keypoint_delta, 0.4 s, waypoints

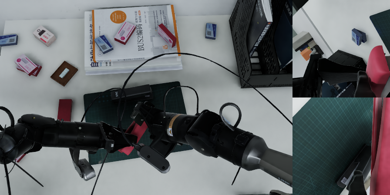R -1 695 222, -50 79 35, -69 -61 40, 55. L -41 708 186, 89 46 6, -43 76 49, 41. Camera 854, 0 93 38, 100 0 0

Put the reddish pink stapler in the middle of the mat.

R490519506496497501502502497 L500500500505492495495508506
